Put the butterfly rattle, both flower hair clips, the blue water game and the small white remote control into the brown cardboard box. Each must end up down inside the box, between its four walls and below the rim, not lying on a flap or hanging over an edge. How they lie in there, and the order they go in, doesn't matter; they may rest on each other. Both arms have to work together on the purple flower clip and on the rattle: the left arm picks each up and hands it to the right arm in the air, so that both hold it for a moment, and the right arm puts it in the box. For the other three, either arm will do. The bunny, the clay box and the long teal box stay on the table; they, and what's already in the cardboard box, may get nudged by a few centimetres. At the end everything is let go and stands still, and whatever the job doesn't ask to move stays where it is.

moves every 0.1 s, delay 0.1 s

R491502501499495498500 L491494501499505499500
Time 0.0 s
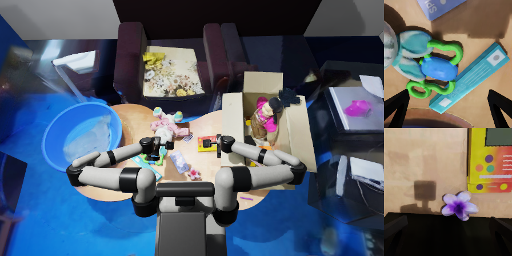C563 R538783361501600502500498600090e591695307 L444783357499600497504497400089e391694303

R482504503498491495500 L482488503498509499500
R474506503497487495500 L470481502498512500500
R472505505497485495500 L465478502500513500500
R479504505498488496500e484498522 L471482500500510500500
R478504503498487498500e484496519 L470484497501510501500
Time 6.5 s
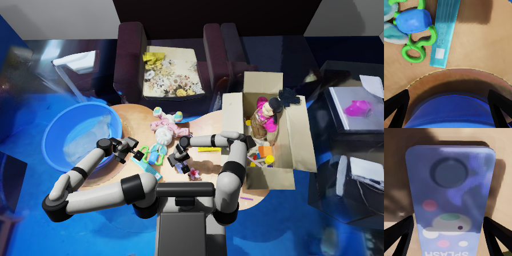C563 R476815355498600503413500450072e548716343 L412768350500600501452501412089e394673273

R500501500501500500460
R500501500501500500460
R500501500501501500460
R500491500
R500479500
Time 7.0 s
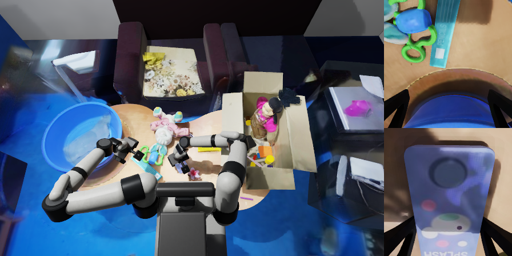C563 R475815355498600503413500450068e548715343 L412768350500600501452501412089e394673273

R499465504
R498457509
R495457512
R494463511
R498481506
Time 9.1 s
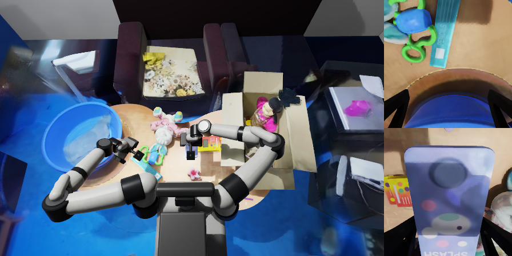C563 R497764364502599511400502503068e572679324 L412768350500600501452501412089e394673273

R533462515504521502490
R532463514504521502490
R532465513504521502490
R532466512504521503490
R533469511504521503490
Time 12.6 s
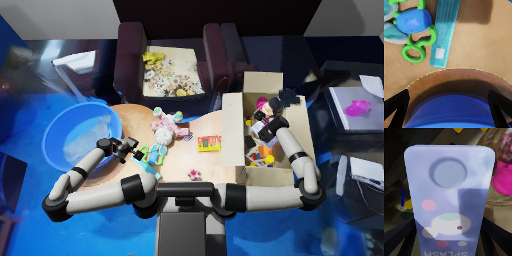C563 R591749369495599515576494564068e588671282 L412768350500600501452501412089e394673273

R501539498495513499490
R500526498496507499490
R500523500498505499490
R501528501498507499490
R500536499497508500490
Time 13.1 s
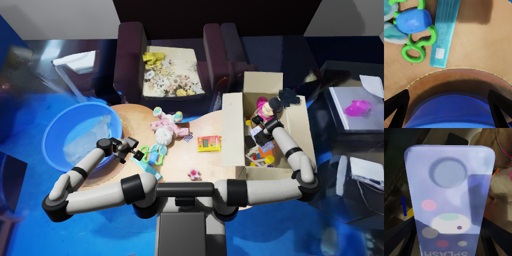C563 R591763368497599511585497552068e589675290 L412768350500600501452501412089e394673273

R498530497496506500490
R500523499498504499490
R501518502500503499490
R500518502500502500490
R500516501499502500490
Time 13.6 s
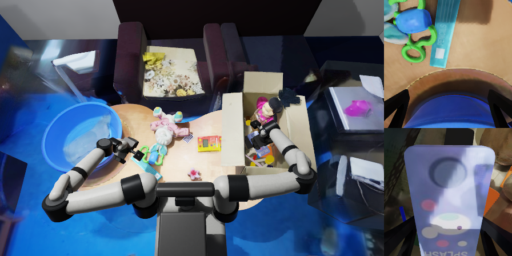C563 R590776367497600507589499545068e590679296 L412768350500600501452501412089e394673273

R501513501
R501510502500501499490
R501508502
R501507503500502499490
R501506503
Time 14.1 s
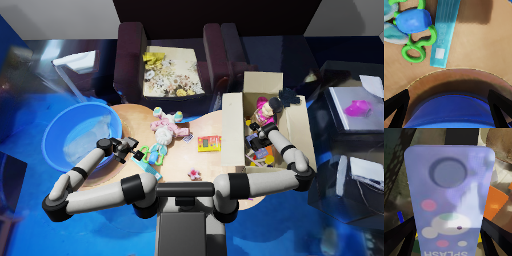C563 R589782367497600506590500543068e591682298 L412768350500600501452501412089e394673273

R501506502
R501506502
R501504502
R502502502
R502501502
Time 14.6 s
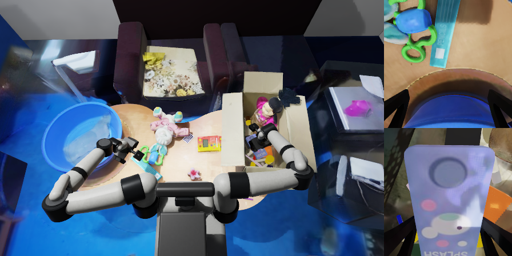C563 R589784367497600506591500542068e591683300 L412768350500600501452501412089e394673273

R502500502
R502500502
R502500502
R502500502
R502500502
R501500502
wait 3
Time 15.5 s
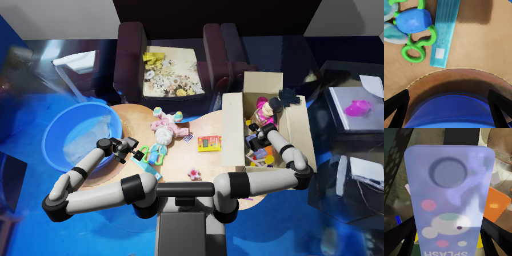C563 R589784367498600506591500542068e591684300 L412768350500600501452501412089e394673273

hold
R499515500499502501490
R497527500499503502490
R495533497498502502490
R494527496
R497517498
R498512500500501501490
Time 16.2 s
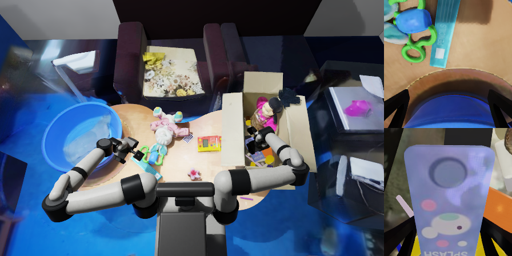C563 R588795367496600504592502539068e591689304 L412768350500600501452501412089e394673273

R499512500
R499511501
R497510499
R498508499
R499507500
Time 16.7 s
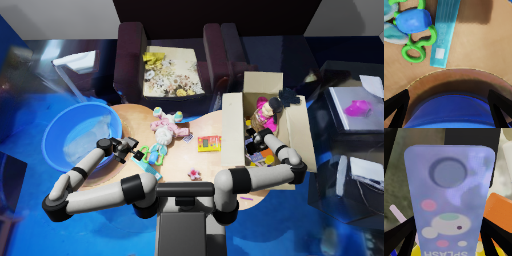C563 R588800367495600505592502538068e591692306 L412768350500600501452501412089e394673273

R499507500500500501490
R498507499
R498508498
R497507497
R498505497
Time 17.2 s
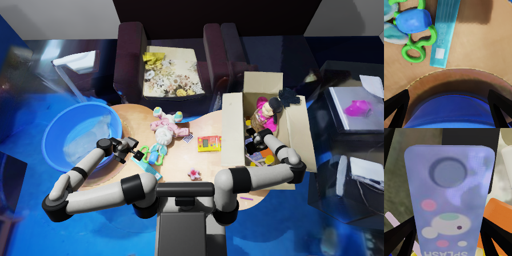C563 R588802368495600506593502538068e591693307 L412768350500600501452501412089e394673273

R499503497
R499503497
R498503497
R498503497
R499503497
R499503497
R498503497
R498503497
R499503497
R499503497
R498503497
R498503497499500501520
R499503497499500501520
R499503497499500501518
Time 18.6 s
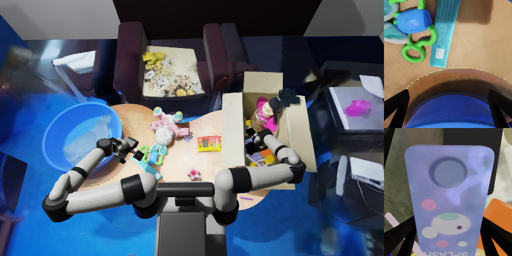C563 R587802368495600506593503538076e591693307 L412768350500600501452501412089e394673273

R499502498
R498502498
R498502498
R499502498
R500488498
R502474498500501501500
R505455499501502501500
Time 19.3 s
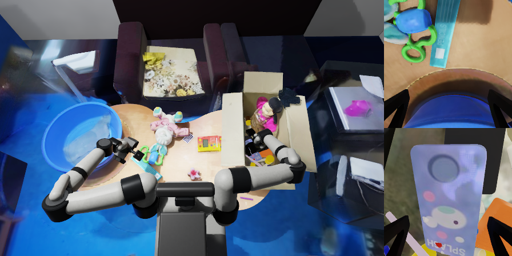C563 R587801368494600505593504538086e591692306 L412768350500600501452501412089e394673273

R508445500502502501500
R506440502502502501500
R505438503503502501500
R501438505504502502500
R500439505504502502500
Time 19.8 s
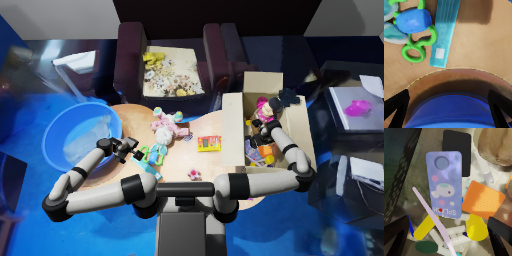C563 R589774369493599509594504535086e591680297 L412768350500600501452501412089e394673273

R497440507504502501500
R494440508505501501500
R489442510506501502500
R486443511506500501500
R475451513505498500500
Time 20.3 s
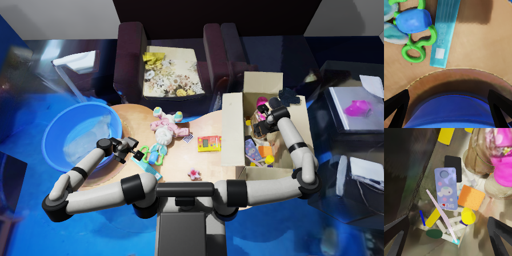C563 R587744375491598519595502532086e589672290 L412768350500600501452501412089e394673273

R465457514504495500500
R458474513502493499500
R461487510501493498500
R467493506500494498500
R467498505499493498500
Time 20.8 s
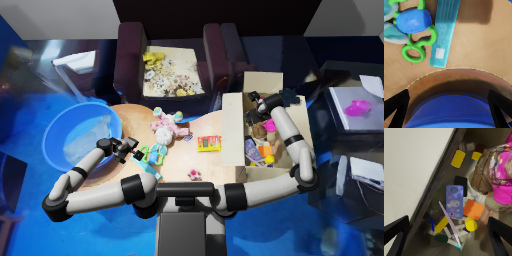C563 R571728382491596525592499539086e586668294 L412768350500600501452501412089e394673273

R465501505499493498500
R465502505499493498500
R465505504498493498500
R465509503497493497500
R467510502497493498500e486494517
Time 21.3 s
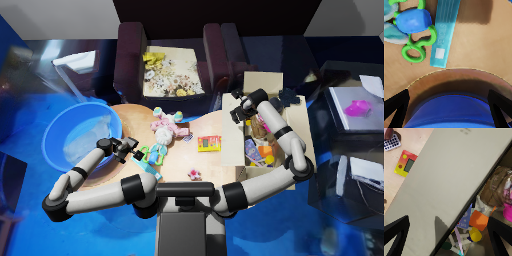C563 R555728385491597524587496549086e583668302 L412768350500600501452501412089e394673273

R468510503497493498500e484494517
R466507505499493498500
R466507506499493498500
R466511505498493498500
R469516504497494498500
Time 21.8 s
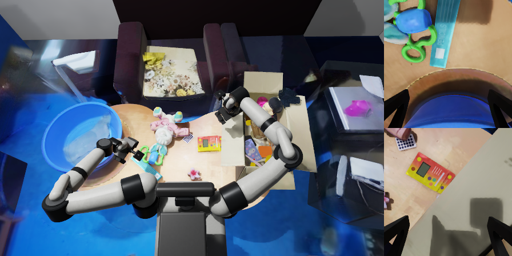C563 R538732387492598520581495559086e576667311 L412768350500600501452501412089e394673273

R470516503497494499500
R470519503497494499500e480498517
R471522503497495498500e478498518
R472520502497495499500
R471519504499495500500
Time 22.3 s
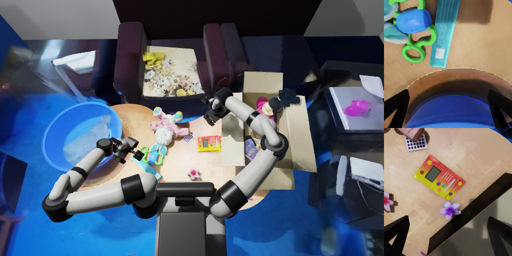C563 R525742389493599514575496566086e567668321 L412768350500600501452501412089e394673273

R476526504498496499500
R479529501496497499500e481507517
R481532500496497499500e481507516
R482533500497498500500
R482528502498498501500
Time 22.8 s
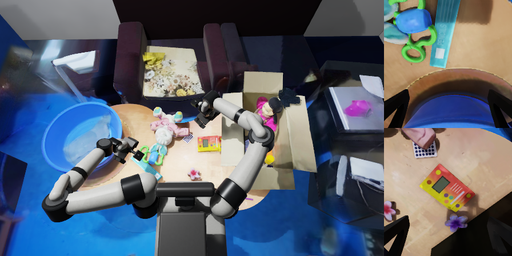C563 R514753391494599511571496570086e559672329 L412768350500600501452501412089e394673273

R484532500497498500500
R486535501498498499500
R487534500498498499500e484513512
R488535499498497499500e484513511
R487534501
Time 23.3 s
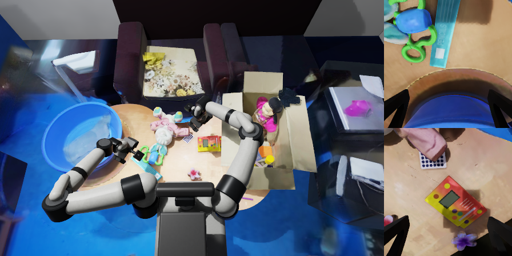C563 R506768392493599508569499572086e553680336 L412768350500600501452501412089e394673273

R486532501499497501500
R487534500
R488536501500498500500
R489534499
R489534497500498500500e487516507
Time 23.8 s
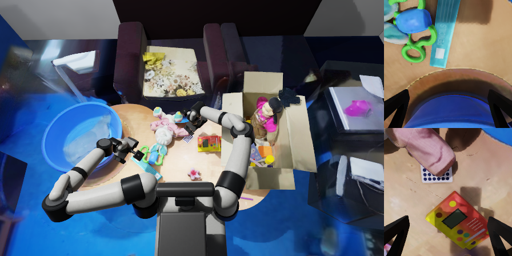C563 R499782394491599508567500574086e547688341 L412768350500600501452501412089e394673273

R491530499501498500500e486514505
R491526499
R491521498501499500500
R496514498
R499512498
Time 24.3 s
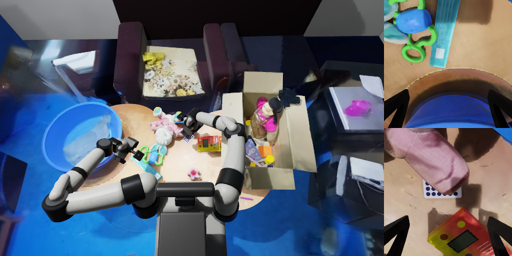C563 R494794394490599509566500575086e542695344 L412768350500600501452501412089e394673273

R499512500
R498512499501499499500e491502501
R498511497e491500500
R498508497
R496504501501500500500
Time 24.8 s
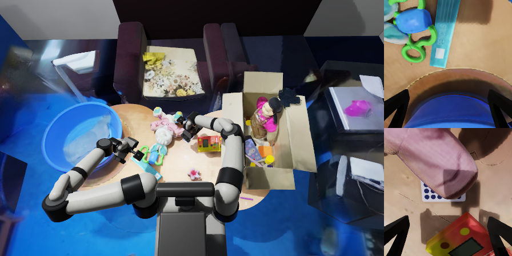C563 R494800393492599510566497575086e539698345 L412768350500600501452501412089e394673273

R496506499
R497507499
R498507498
R500504499e495497500
R501502499e496496499
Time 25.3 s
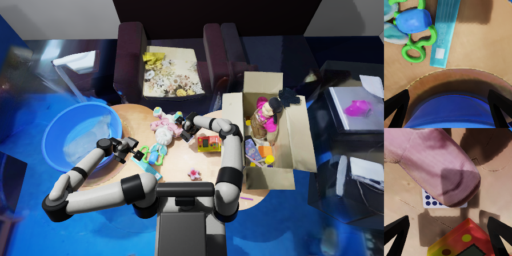C563 R492802394492599511566497575086e538699345 L412768350500600501452501412089e394673273

R501501498
hold
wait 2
R500505498501499503500
R499509498502499506500
R502516496502498505500
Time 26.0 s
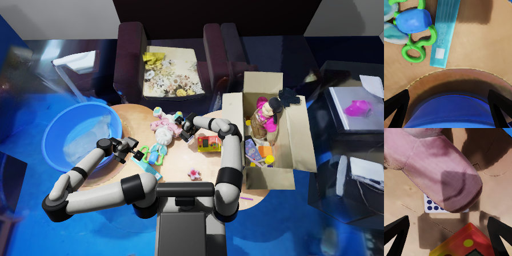C563 R490802394488598513566498575086e537699345 L412768350500600501452501412089e394673273

R506521498502499504500
R502525498
R500526499
R500522501
R497517499
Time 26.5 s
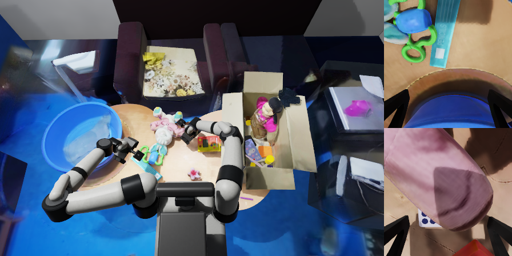C563 R491811395483597515566500575086e539704345 L412768350500600501452501412089e394673273

R497511498
R500508499
R501505499500499499460e495500500
R501504499500499499460e495499500
R500502498500499500460
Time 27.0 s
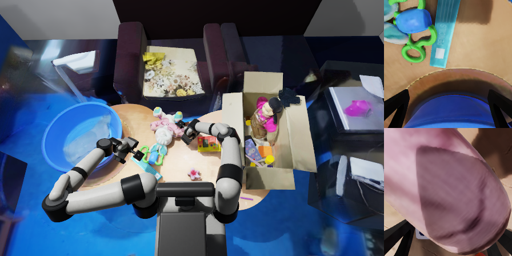C563 R490815395484597515565499576070e537707345 L412768350500600501452501412089e394673273

R500501499500499500460
R502502498499500500460
R502502498499500500460
R502499489
R503495481
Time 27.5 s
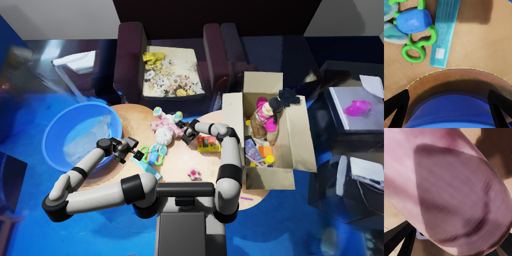C563 R489815394483597515565500576068e537706345 L412768350500600501452501412089e394673273

R504485474
R507476474
R508464482
R508457488
R509459496e504459490
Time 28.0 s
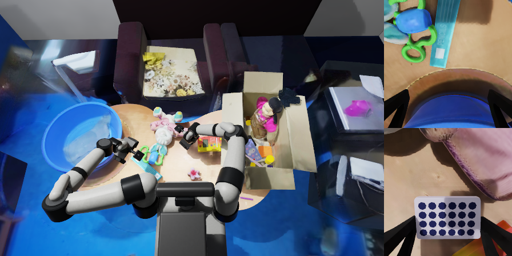C563 R488804382482597514564501577068e543697343 L412768350500600501452501412089e394673273

R509465497e499462490
R506481500
R500493498
R501502497
R501502497
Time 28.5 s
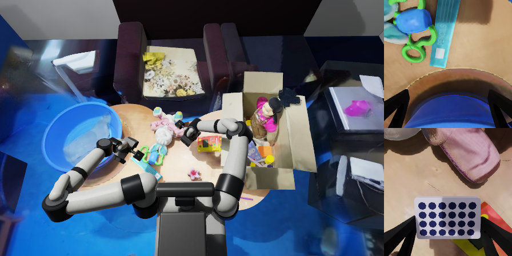C563 R491792382484597516565499576068e544684339 L412768350500600501452501412089e394673273

R501501497
R501501497
R501501498
R501502498
R501502498
R501501498
R502501499
R502502498
R502502498
R509483501
R517464504
R528449508501501501490
R530444511502502502490
R534445507502502501490e518461468
R534446506502503500490e516465467
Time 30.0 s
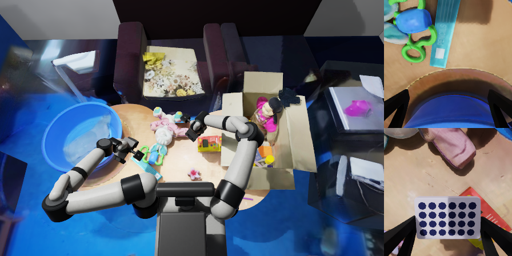C563 R499774383481597515566502575068e551672331 L412768350500600501452501412089e394673273

R535446506503503500490
R537449504503504500490
R538450502503505500490
R537448502504505500490
R542451502504506501490
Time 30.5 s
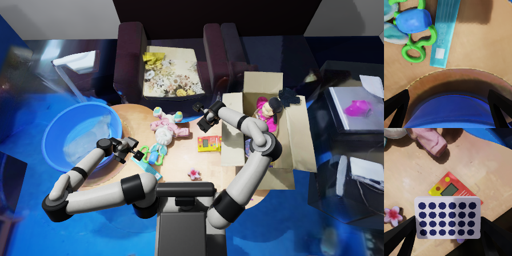C563 R516749385481596520570500571068e559659315 L412768350500600501452501412089e394673273

R546456500503507501490
R544468498502507500490
R539476498502506500490e517500477
R534483498502505500490e516502482
R535487497501505500490
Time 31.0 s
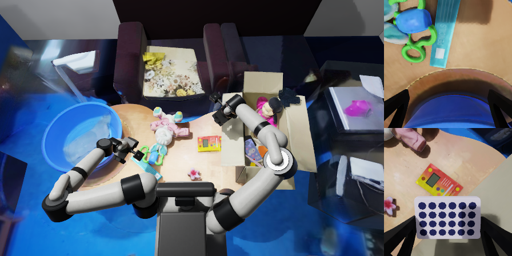C563 R534731386482595527577497564068e566654300 L412768350500600501452501412089e394673273

R537490494500505500490
R535491495501505500490
R539493496501507500490
R540497494500507500490
R539498494500506500490
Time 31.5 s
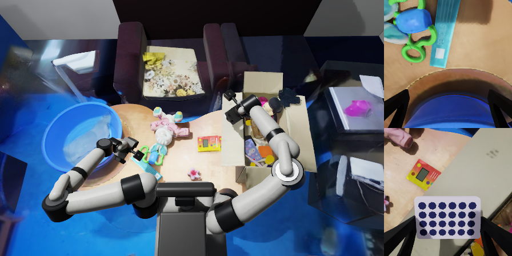C563 R549727385482594529581498558068e571655293 L412768350500600501452501412089e394673273

R539500493500506500490
R539502493500507500490
R537504493500506500490
R537508492499506500490
R537512492499505500490
